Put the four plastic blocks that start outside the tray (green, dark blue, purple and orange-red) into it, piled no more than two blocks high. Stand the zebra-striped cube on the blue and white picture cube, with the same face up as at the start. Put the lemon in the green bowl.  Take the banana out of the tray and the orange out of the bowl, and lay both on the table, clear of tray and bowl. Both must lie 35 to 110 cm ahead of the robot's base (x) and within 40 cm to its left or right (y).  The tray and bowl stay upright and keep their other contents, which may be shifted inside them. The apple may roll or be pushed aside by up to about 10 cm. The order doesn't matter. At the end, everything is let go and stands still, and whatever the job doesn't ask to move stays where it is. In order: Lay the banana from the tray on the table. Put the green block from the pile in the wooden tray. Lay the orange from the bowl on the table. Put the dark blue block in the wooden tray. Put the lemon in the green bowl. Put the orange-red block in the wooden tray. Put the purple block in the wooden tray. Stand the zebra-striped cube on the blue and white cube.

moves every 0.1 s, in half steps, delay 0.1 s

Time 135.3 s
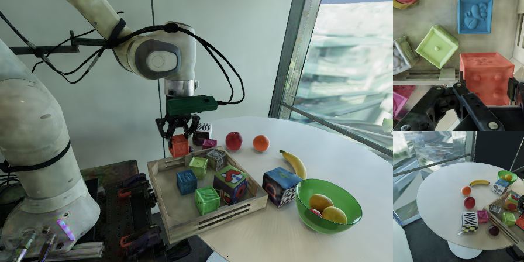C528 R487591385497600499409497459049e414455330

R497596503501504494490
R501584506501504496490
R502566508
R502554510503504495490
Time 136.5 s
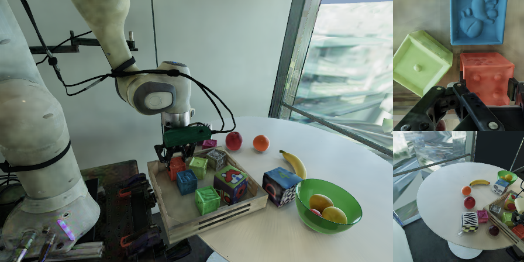C528 R487611384498600498408497460049e429455344

R504502509505502495490
R504502509505500495490
R502502508
R499502506
R497502503
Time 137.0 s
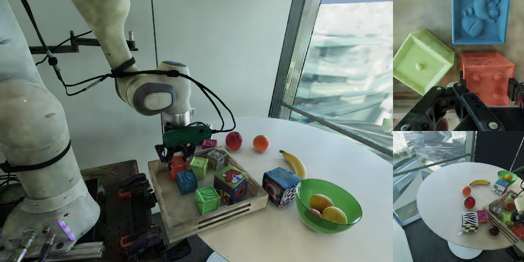C528 R487611385500600500408499460049e429455344

R497502503
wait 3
R496502501
R496502501
R496502501
R496502501
R496502501500500500517
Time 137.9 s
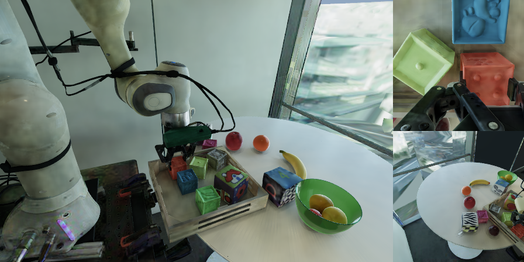C528 R487611385500600500408500460048e430455344

R496502501500500500517
R496500501500500500517
R494500499498500500511
R495482497
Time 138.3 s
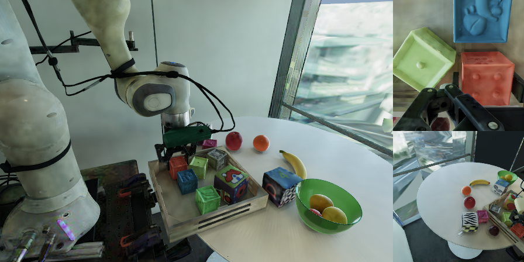C528 R487611385500600500409500460066e430455344

R497462497
R500430502500504500512
R503400505498506500512
R530402533500516500509
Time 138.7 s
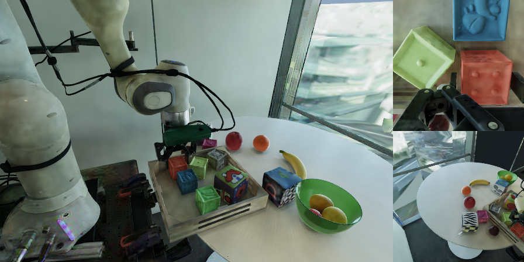C528 R487607386500600500408500460078e428455342

R551416558498526500500
R580452587498546500500
R598484612495560503500
R610512630493570506500
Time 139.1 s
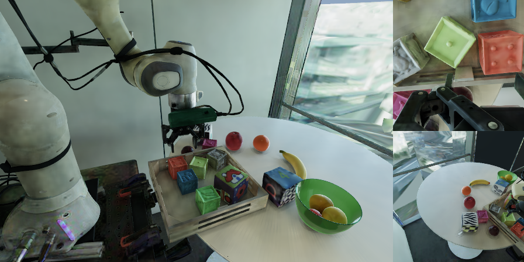C528 R497597396502600504403503477078e427455342

R616530639491574508500
R607536628491564508500
R596536614491554508500
R576526588493538508500
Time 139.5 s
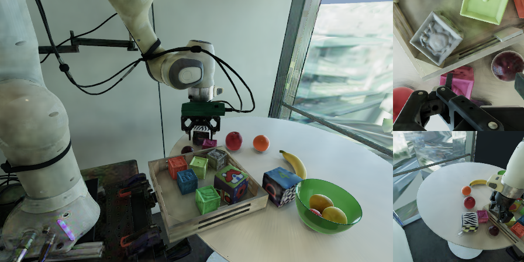C528 R512600415503600502400502509078e438459356

R557516565495526507500
R533504540495516505500
R517496521495510505500
R504492509495506505500
